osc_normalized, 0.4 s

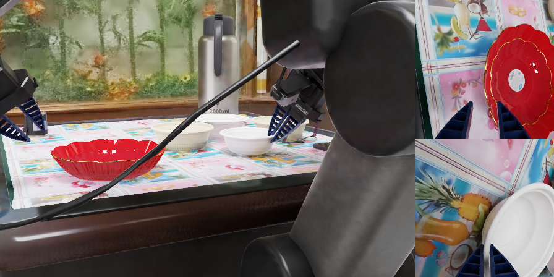R 363 -148 43, 46 31 -83, 76 36 55, 6. L 347 342 89, 43 -56 -71, -16 -82 55, 25. Camera -490 409 222, 89 -42 -18, -42 -91 0

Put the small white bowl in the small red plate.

[-0.034, 0.229, 0.153, 0.007, 0.016, 0.121, 1.00, 0.000, 0.000, 0.000, 0.000, 0.000, 0.000, 0.50]
